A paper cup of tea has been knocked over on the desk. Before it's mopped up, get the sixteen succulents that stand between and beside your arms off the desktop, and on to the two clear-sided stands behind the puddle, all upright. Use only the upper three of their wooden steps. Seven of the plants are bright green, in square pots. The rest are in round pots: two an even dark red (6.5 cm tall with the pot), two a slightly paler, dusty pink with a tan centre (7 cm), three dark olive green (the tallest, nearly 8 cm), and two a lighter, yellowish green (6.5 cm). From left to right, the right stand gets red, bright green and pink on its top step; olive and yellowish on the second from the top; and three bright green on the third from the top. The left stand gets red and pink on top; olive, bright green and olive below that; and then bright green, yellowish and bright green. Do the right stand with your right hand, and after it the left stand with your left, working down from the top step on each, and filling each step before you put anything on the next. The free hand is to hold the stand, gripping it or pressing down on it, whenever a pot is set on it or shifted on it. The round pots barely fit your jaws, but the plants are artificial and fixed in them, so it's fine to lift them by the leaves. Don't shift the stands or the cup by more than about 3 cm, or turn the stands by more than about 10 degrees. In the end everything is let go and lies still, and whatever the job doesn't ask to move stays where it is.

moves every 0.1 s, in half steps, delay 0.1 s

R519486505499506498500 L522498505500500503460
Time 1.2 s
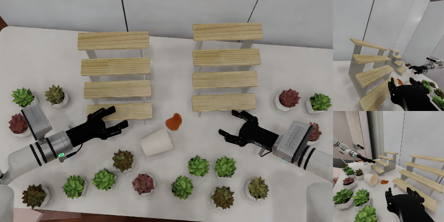C571 R542693304426543552558499582064e565626239 L467685305581526553559460429064e427626237

R536472509497514497500 L546498512501500504460
R554462515495532494500 L595496518503500513460
R561460518491548492500 L617498523503496523477
R555472514490552490500e400482530 L663514510498504538489e662366610
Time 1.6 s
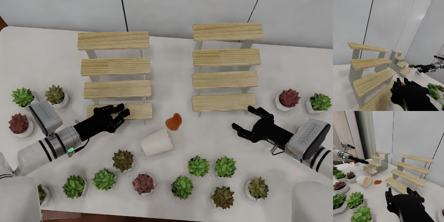C571 R554687307440548564572500569064e557626240 L471684311575529559566467432016e440623241

R546484512488552492500e411448565 L697520502494508546500e668346585
R540492517484550493500 L714528496490512552500e657348547
R546492527485550491500 L706532497490516552500e633372511
R551498525487552493500 L656534517495514545500
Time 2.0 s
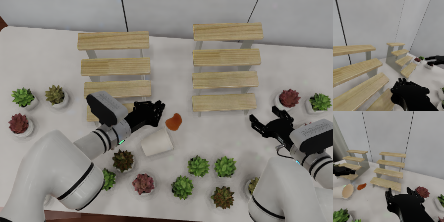C571 R567685309473558577595501532064e540618249 L501690315563551559574485434008e465602255

R556502524486552496500 L616538537498508535500
R564508525485552497500 L588536529499504521500
R571516524483552498500e476432537 L563528521500502513500
R570518523489538499500e514442543 L522528508498498507500
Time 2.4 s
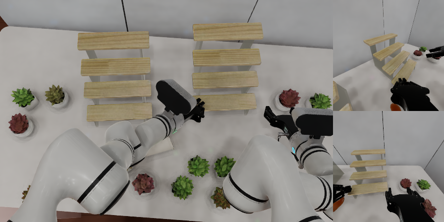C571 R580688312505568573600501492064e530607255 L525697320554564555572500430008e473595254

R568506533497526500500 L494520502
R543504514499514498500 L489520493
R516504500 L492514494
Re524474519 L491514492
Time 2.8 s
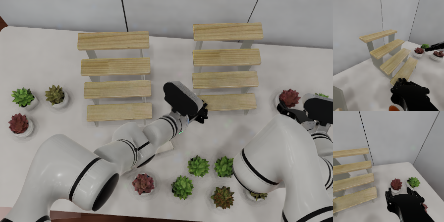C571 R591690316517570569597500476064e533600261 L526701321552565555572501431008e468599254

Re527468524 L490516490
R509488511 L490514490
R505492506 L491514489
R496504498 L491514489
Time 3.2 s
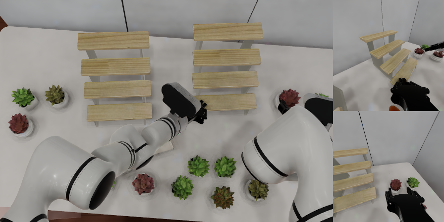C571 R591690316517570569597499476064e536597263 L526701321553564556572501431007e467600254

L491514489
L491514489
L491514489
L492514491
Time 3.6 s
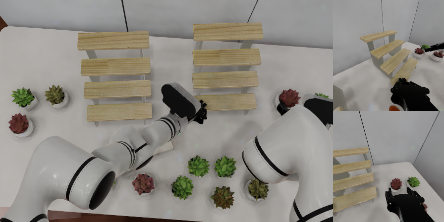C571 R591691316517571569597499476064e536597264 L526701321553564556572501431007e467600254

L492514491
L491514489
R505516522 L491514489
R510532544 L491514489
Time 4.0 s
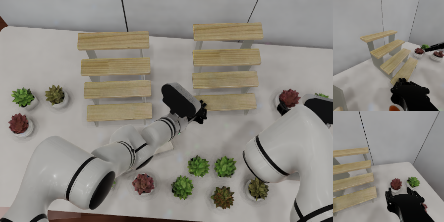C571 R591691317517571569597500477064e537597264 L526701321553564556572501431007e467600254

R515534544 L492514491
R515534537498502501500e541506506 L492514491
R513526525e536502507 L492514491
R515514519 L491514489
